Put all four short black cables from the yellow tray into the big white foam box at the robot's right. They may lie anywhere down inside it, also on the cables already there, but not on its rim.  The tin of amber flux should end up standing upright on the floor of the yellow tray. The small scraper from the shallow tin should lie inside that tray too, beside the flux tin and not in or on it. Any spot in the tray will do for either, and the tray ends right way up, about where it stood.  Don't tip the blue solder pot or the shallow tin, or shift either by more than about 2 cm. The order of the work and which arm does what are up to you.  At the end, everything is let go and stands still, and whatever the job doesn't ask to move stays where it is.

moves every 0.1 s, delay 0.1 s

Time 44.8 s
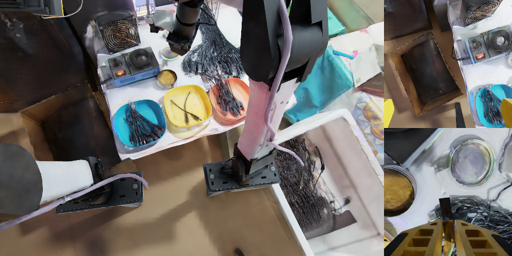C567 R497626368489597521539485591010 L427571335489587548599506511094

R514498478503526501500
R513499478504526501500
R513499479504527500500
R513499479504527500500
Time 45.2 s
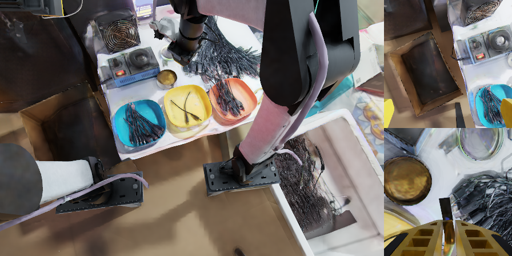C567 R499626359493597525556484581010 L427571335489587548599506511094

R513499481504527500500
R514500481504526501500
R513500481504526501500
R513500481504526501500
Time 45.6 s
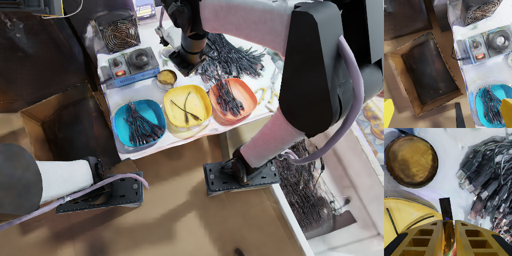C567 R503625350499596528573482565010 L427571335489587548599506511094

R513499482504525500500
R514500481504525500500
R514502482504525500500
R513504484504525499500
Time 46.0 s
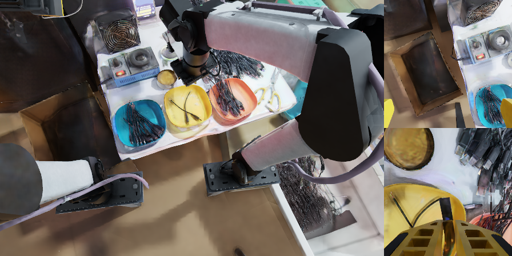C567 R505625342504595530586481548010 L427571335489587548599506511094

R512507487504525499500
R512509488504525499500
R512518489503520499500
R511524489503514499500
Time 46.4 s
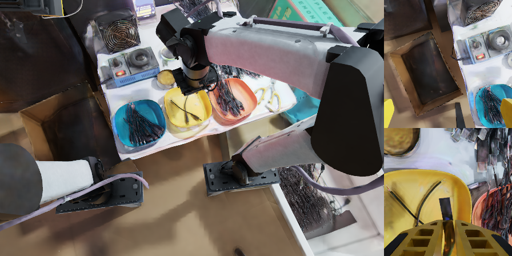C567 R508627335510595531594481528010 L427571335489587548599506511094

R508519495502509499500
R505519499502506499500
R502518504503504499500
R504521502502503498500
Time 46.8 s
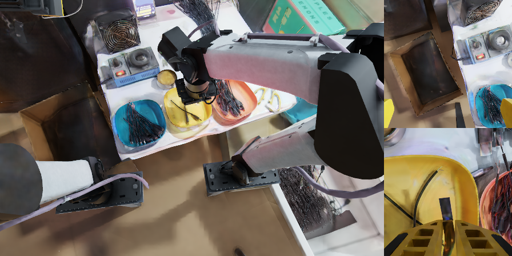C567 R509634332511594531596482520010 L427571335489587548599506511094

R505518502500502497500
R505517502499502496500
R504516503499501496500
R504517502500501496500
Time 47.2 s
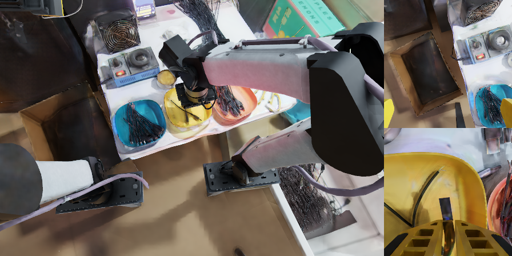C567 R509638332511594532597482519010 L427571335489587548599506511094

R505516502500501496500
R505515502499502496500
R504514502499502496500
R504514503500501497500
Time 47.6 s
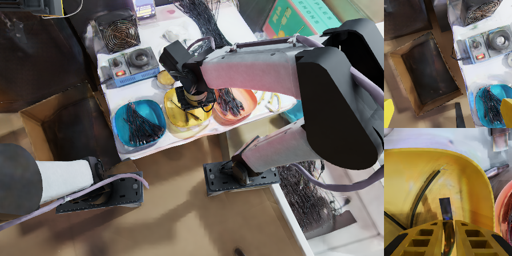C567 R509642332511594532596482519010 L427571335489587548599506511094

R504512502500501497500
R505509502499501496500
R505507502499501496500
R504506503500501497500
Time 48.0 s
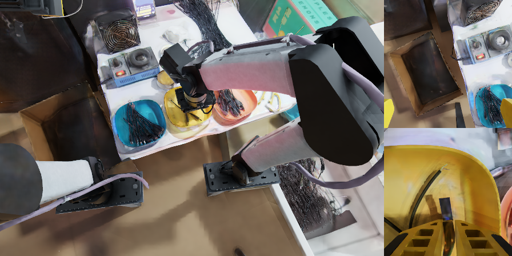C567 R509643332511594532596482519010 L427571335489587548599506511094

R504506503500501497500
R504506503500501497500
R504505502500501497500
R503502502
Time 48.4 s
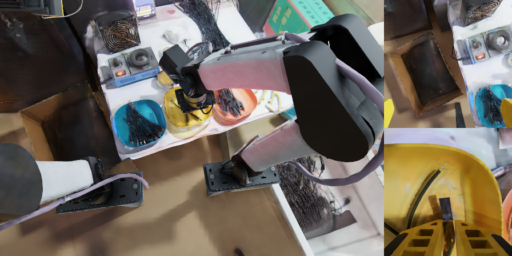C567 R509644332513594532596481519010 L427571335489587548599506511094

R502501502
hold
hold
hold
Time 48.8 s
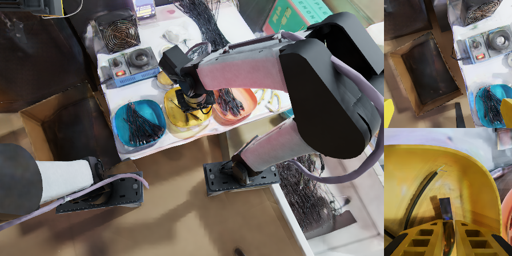C567 R510645333514594532596479519010 L427571335489587548599506511094

hold
R500500500500500500514
R500500500500500500508
hold
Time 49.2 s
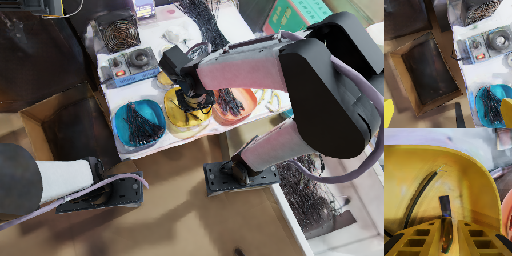C567 R510645333514594532596479519017 L427571335489587548599506511094

hold
hold
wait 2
R499490501
R498479503
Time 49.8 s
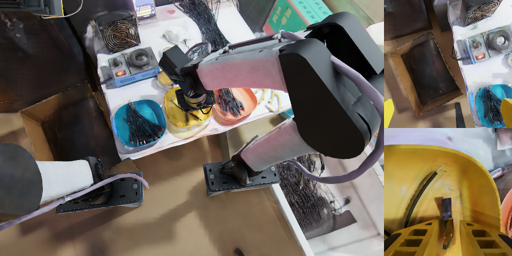C567 R510645333514594532596479519018 L427571335489587548599506511094

R497474503496496502500
R490468509495491506500
R486470506492486508515
R483475501489483508515
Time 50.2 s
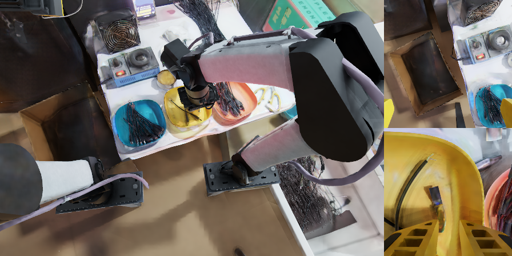C567 R512640331517595524595477523021 L427571335489587548599506511094

R478479495487481509509
R474481493487481509500
R473486491486481509500
R475491491486482508500
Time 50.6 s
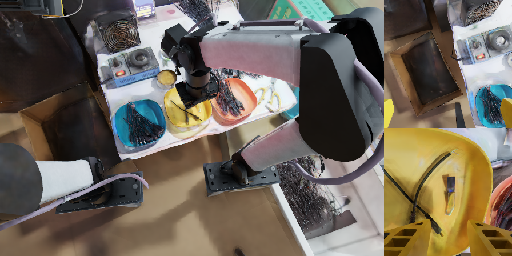C567 R509635329510599513590485540033 L427571335489587548599506511094

R478493493489486507500
R482496496493490507500
R485498498496493506500
R487500498496495505500
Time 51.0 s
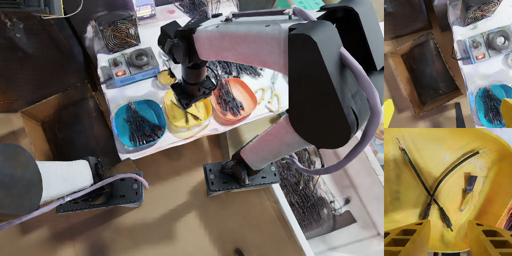C567 R506635326507600504585492551033 L427571335489587548599506511094

R488502498497496505500
R487503498497496505500
R488503498498496504500
R491502496497496503500
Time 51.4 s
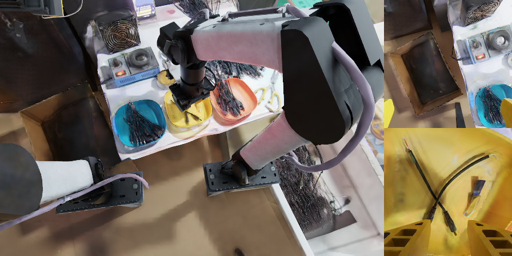C567 R505637326505600502584495553033 L427571335489587548599506511094

R491500496498496503500
R492499496498497503500
R492499496498497503500
R492499496498497503500
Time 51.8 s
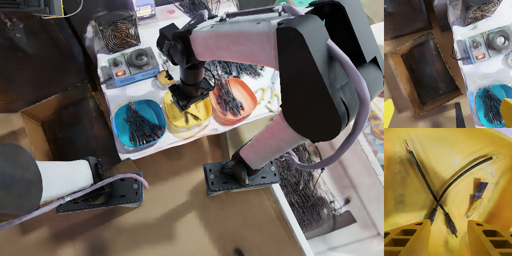C567 R504638326505600501584495554033 L427571335489587548599506511094

R492499496498497503500
R493499497499498503500
R495499499
R497498500
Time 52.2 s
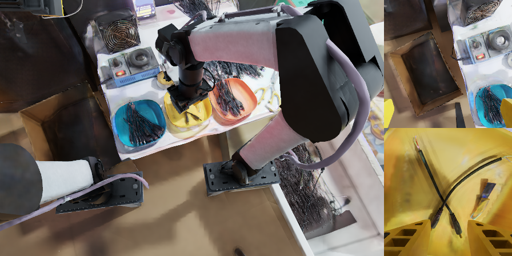C567 R503638325503600500583498556033 L427571335489587548599506511094

R499499501
R499499501
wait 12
R499504501
R497510501
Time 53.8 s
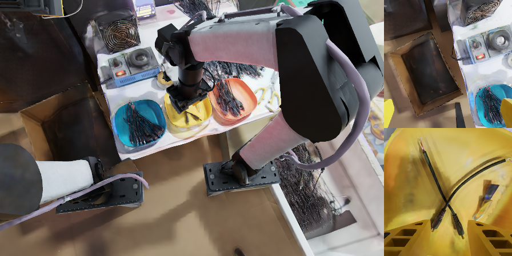C567 R502638326502600500583498556033 L427571335489587548599506511094

R499510499
R503514496497500498500
R505517494496500497500
R506518493496500497500
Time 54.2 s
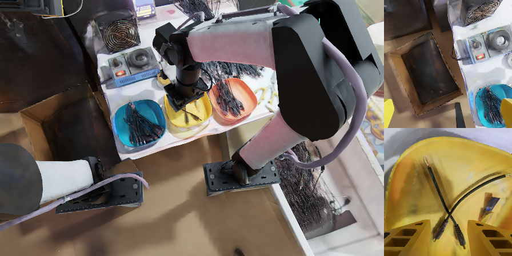C567 R500639328500600503583499556033 L427571335489587548599506511094

R508516491496500497500
R508515491496500497500
R507516492496500497500
R507517491496500497500
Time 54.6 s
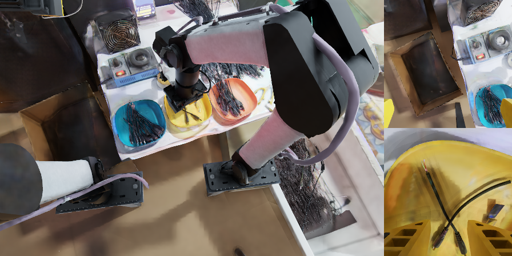C567 R500641328500600503583499556033 L427571335489587548599506511094

R508518491496500497500
R508514490496500497500
R508511490496500497500
R508510491496500497500
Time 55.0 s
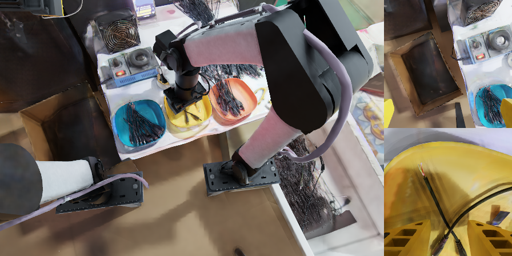C567 R500644328500600503583499556033 L427571335489587548599506511094

R508509491496500497500
R508509491496500497500
R508509491497500497500
R506507493497500498500
R503504496
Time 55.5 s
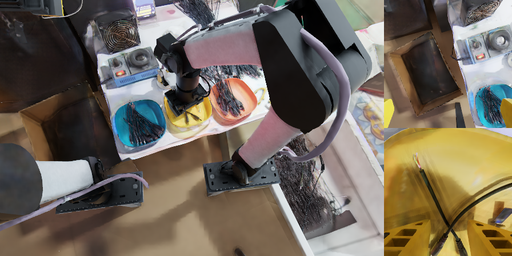C567 R501645326501600501583498556033 L427571335489587548599506511094

R501502499
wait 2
R500501500
R500502500
R500502500
R500502500
R500502500
R500502500
R501502500
R501502500
R500502500
R500502500
R501502500500501500467
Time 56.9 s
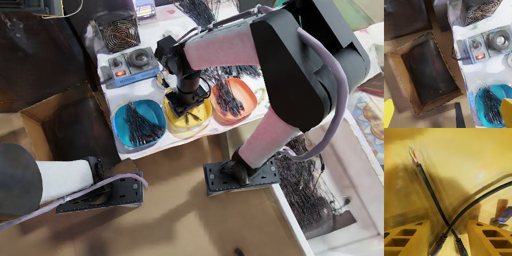C567 R501646326502600500582498557033 L427571335489587548599506511094

R501502500500501500467
R502502499499501499488
R502502498
R502502498
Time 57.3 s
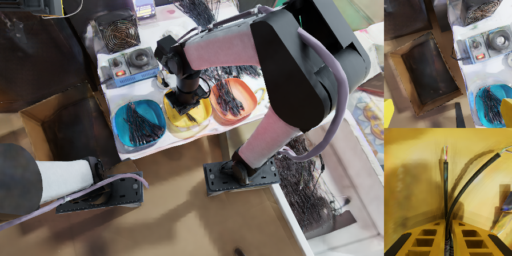C567 R501646326501600501582499557005 L427571335489587548599506511094

R502502498
R502502498
R502502498
R502502498
R502502498
R502502498
R502502498
R502502498
R502502498
R499489501503501502496
R497476505507501505496
R498463504508503505496
R498451504508504504496
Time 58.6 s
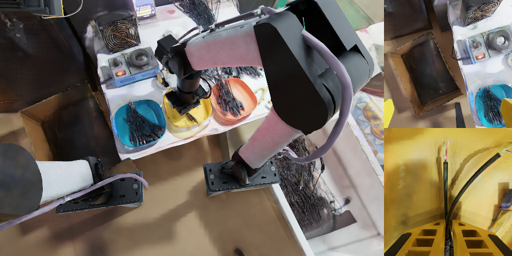C567 R501644326500600502582499557005 L427571335489587548599506511094

R505448505509507502496
R508447511511509502496
R507455513512508503496
R517465516512508502496
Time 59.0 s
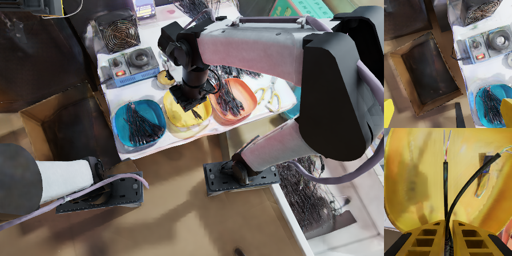C567 R504632323501600504585497553005 L427571335489587548599506511094

R530472517511509501496
R530477515509508500496
R534483512508505499496
R538489509507504498496
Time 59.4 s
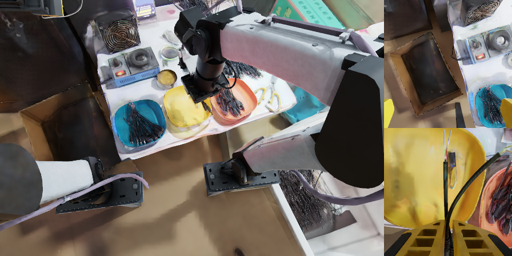C567 R512626327500599511590495544005 L427571335489587548599506511094

R543491507506504497496
R542490507507504497496
R541491507507503497496
R540491506506502497496
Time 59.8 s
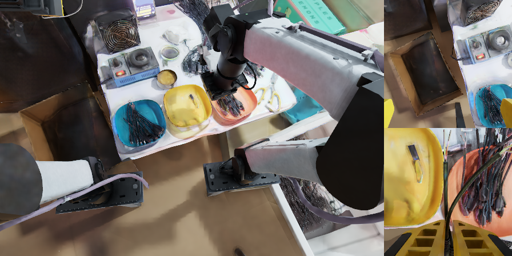C567 R524626329502599514593493537005 L427571335489587548599506511094

R539492506506502497496
R537492505507502497496
R536493503507501497496
R535493502507501497496
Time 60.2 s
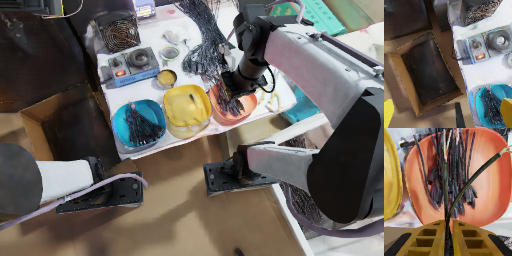C567 R537626330505598517595490530005 L427571335489587548599506511094

R535494501506501497496
R534494500506502497496
R533495498506502497496
R532495497506501498496
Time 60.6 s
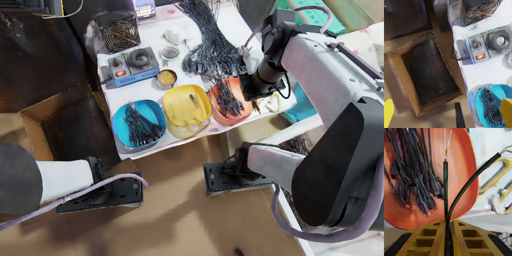C567 R549626330509597521596486524005 L427571335489587548599506511094

R531495495506501498496
R530496495506501498496
R528496493506501498496
R528497492506501498496
